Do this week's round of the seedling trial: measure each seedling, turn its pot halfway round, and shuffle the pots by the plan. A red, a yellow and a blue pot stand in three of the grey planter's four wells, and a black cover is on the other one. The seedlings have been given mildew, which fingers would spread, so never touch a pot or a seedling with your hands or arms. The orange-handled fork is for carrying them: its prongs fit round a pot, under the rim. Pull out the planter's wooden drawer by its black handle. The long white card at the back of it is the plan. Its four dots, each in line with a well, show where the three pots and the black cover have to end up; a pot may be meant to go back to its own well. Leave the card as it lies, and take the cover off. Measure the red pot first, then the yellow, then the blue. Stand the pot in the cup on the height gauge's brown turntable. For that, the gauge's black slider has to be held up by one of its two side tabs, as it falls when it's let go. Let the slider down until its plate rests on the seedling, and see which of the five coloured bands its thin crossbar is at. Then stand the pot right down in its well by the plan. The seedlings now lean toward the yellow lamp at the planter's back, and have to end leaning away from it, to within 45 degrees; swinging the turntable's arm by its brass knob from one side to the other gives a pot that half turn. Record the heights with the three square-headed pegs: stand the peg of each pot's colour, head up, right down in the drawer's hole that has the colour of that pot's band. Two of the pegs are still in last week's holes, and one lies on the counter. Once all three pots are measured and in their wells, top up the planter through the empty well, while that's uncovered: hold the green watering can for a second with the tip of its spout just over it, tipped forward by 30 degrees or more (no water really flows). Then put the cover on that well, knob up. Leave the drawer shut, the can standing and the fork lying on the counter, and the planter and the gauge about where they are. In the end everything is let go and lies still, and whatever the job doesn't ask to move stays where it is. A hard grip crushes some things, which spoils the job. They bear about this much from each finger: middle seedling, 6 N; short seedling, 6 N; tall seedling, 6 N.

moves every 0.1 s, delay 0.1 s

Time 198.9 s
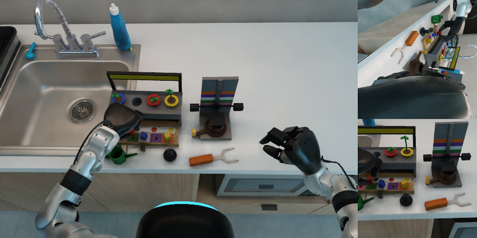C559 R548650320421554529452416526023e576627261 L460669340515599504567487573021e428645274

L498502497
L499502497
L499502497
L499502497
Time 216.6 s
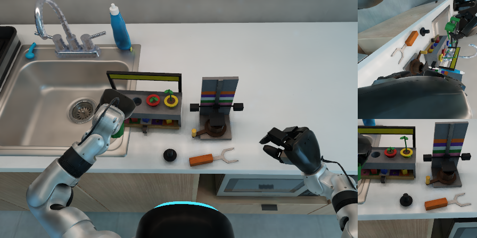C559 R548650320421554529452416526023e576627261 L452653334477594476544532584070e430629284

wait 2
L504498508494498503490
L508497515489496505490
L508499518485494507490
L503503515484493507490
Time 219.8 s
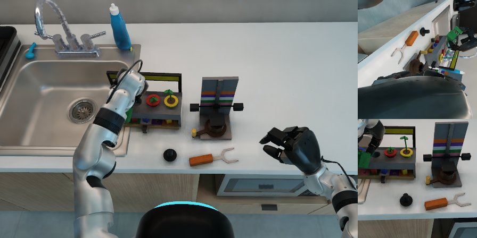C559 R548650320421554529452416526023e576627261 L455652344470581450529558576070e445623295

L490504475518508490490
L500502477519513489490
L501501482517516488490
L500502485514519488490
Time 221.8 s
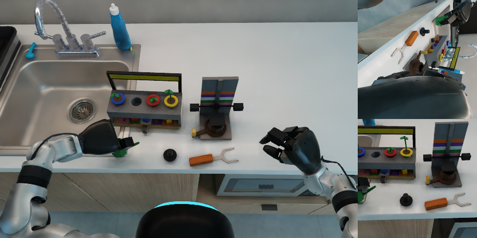C559 R548650320421554529452416526023e576627261 L448667323503600507600497502070e421629271

L492512493501512497490
L493508495500507498490
L495508497
L497508499
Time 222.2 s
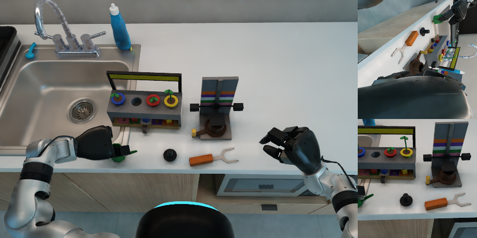C559 R548650320421554529452416526023e576627261 L447670321507600507599494490070e422630273

L498509500
L497510500
L497508499
L497505499
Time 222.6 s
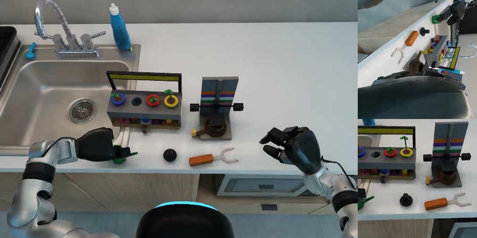C559 R548650320421554529452416526023e576627261 L447672321507600507599494489070e422631273

L497503500
L497502500
L497502500
L498501500
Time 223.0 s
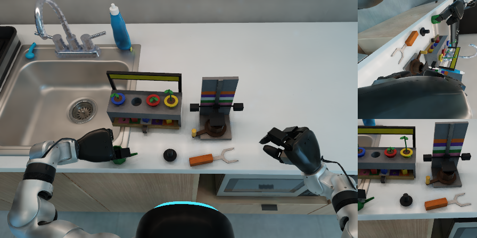C559 R548650320421554529452416526023e576627261 L447673321507599507599493490070e422631273

L498501500
L498501500
hold
L499501500500500501516
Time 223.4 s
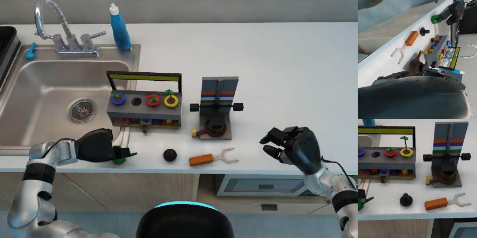C559 R548650320421554529452416526023e576627261 L446673321508599507599493490070e422632273

L499501500500500501516
L499501500500500501513
L500500499500500500509
L500500499500500500507
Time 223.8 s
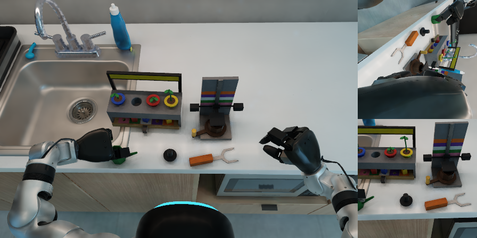C559 R548650320421554529452416526023e576627261 L446673321507599508599494491075e422632273

L501500499500500500506
L501500499500500500505
L501500499500500500505
L501500500499500499505
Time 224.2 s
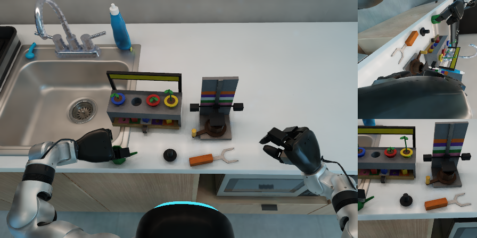C559 R548650320421554529452416526023e576627261 L446673321506599508599494491077e422631273

L501488500
L502477500
L510471504503501499500
L519471510508503499500
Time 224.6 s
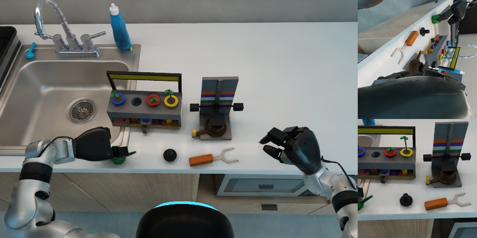C559 R548650320421554529452416526023e576627261 L446669321505600506600496492077e422630273

L528478516512504501500
L532483520514504502500
L535492522516504503460
L534497523516504503460
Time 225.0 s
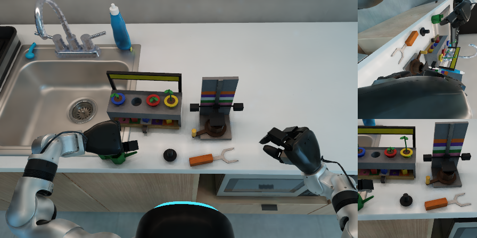C559 R548650320421554529452416526023e576627261 L457665327501598520599502486063e423631275

L532504522516503504460
L528511521515503505473
L527515520514503504484
L524517518513503504493
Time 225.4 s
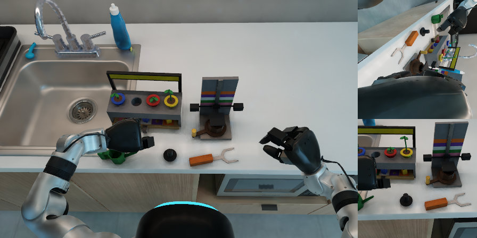C559 R548650320421554529452416526023e576627261 L467670333498594534598509483029e427636279

L516511513509502503500
L510510512508501502500
L508509511506501501500
L509508511506501501500
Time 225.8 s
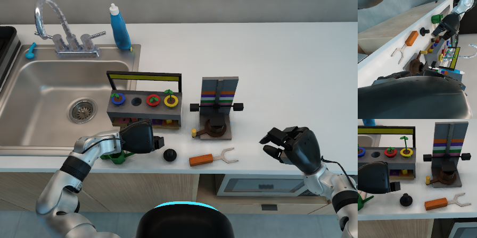C559 R548650320421554529452416526023e576627261 L470675336496591540598512483028e430640281

L505507509504501501500
L504504509504501500500
L503503509503501500500
L503499507503501500500
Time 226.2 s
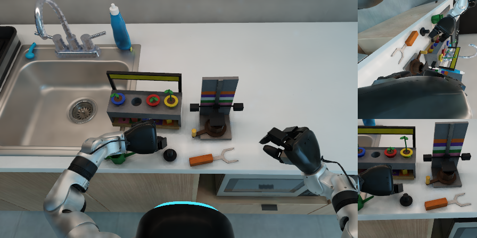C559 R548650320421554529452416526023e576627261 L471679338495591541598513483028e432642282

L503497507
L502497508
L502497510
L502497510
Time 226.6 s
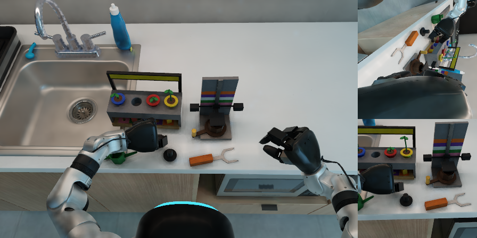C559 R548650320421554529452416526023e576627261 L472679340496591542598513483028e433642283

L502497508
L501497505
L501497504
L501497504
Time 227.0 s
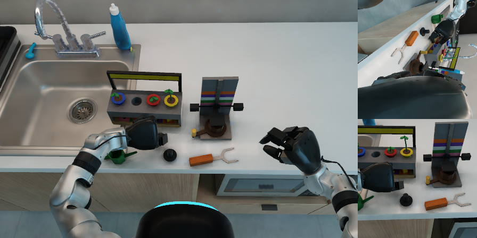C559 R548650320421554529452416526023e576627261 L472679341496591542598512482028e434641284

L501497504
L501497504
L502497503
L502497503
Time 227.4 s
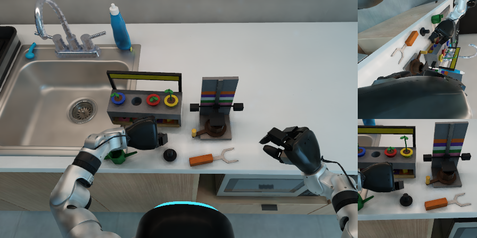C559 R548650320421554529452416526023e576627261 L472679341496591542598512482028e434641284

L502496504
L501497503
L501497503
L502497503
L501497503
L501491495501500500500
L501485487500499500500
L510471479500502497500
L523460475500507493500
L531464473502511490500
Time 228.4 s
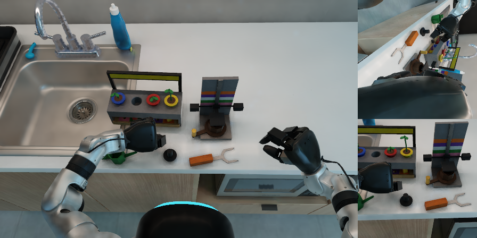C559 R548650320421554529452416526023e576627261 L472672336494590543597515483028e431640281

L530474474502513490500
L528481477503512490500
L521484484503509492500
L517492486502507493504
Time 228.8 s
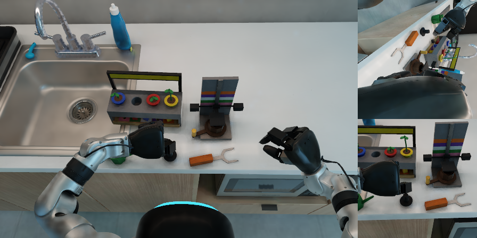C559 R548650320421554529452416526023e576627261 L482666328508589545595507470028e429640279

L513498489501506494500
L512502490501506495500
L510502492502505496500
L509503493501505497500
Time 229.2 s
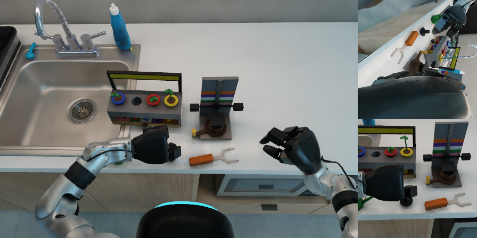C559 R548650320421554529452416526023e576627261 L485667326514588546594503466028e429641278

L509502493501504497500
L508502493501504497500
L508502493501504497500
L507501494501504497500
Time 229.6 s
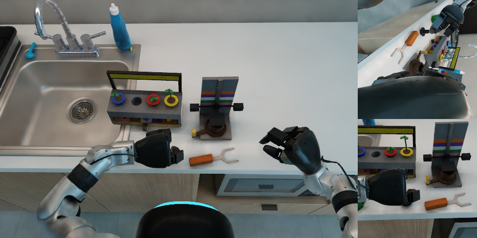C559 R548650320421554529452416526023e576627261 L486668324516587546593502464028e429642278

L505500496500503498500
L503499497
L503498497
L502498498
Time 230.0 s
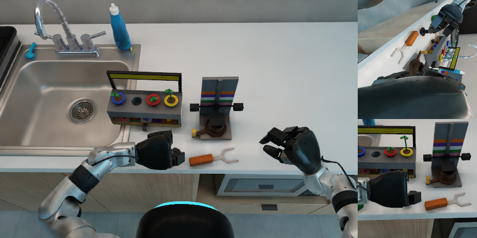C559 R548650320421554529452416526023e576627261 L487669324517587546593501463028e429643278

L502498498
L502498498
L502498498
L501498499
hold
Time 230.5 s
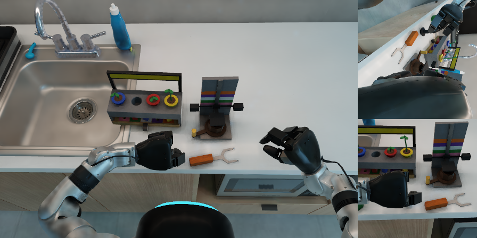C559 R548650320421554529452416526023e576627261 L488668323519587546592501461028e429643278

hold
hold
hold
hold
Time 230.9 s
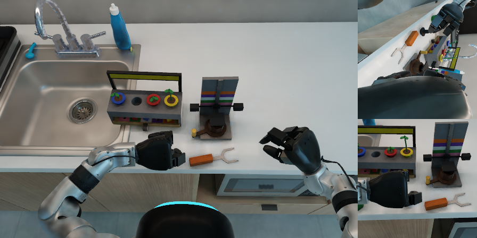C559 R548650320421554529452416526023e576627261 L488668323519587545592500461028e430643278

L500506501
L500512501
L499516501
L498518501
L499513501
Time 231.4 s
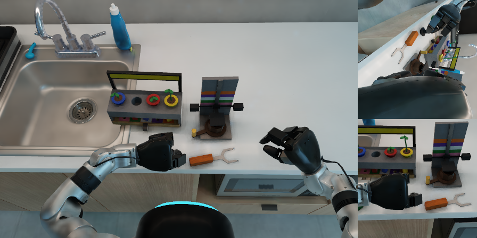C559 R548650320421554529452416526023e576627261 L488672323520587545592499461028e430644278

L499510500
L499507500
L499505500
L499504500501500501477
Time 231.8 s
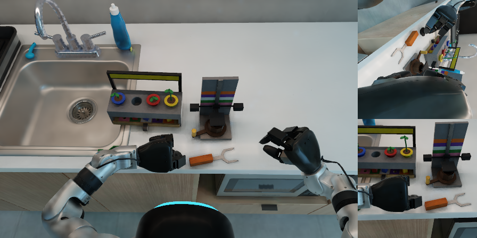C559 R548650320421554529452416526023e576627261 L488673323520587545592499461028e430645277

L499503500501500501477
L499503500501500501483
L499503499500500501494
L499503499500500501495
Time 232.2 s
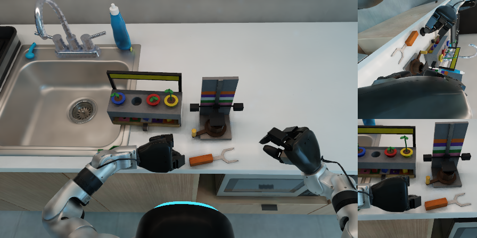C559 R548650320421554529452416526023e576627261 L488673324520587546592499461014e430645277

L499502499500500501495
L497492501500498501490
L494481504500495500490
L484472511499488499490
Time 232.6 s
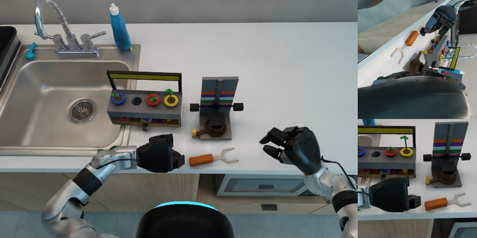C559 R548650320421554529452416526023e576627261 L486673324516587546593502464014e429644277

L478464518500482496490
L473462523501479496490
L472461525502478496490
L472462525502477496490
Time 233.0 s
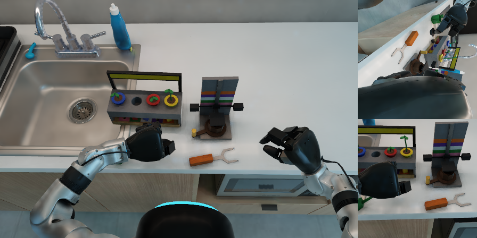C559 R548650320421554529452416526023e576627261 L477663331505587549599502486014e426640276

L472462525502477495490
L474466525502477495490
L476470526502476496490
L480477526502476496490
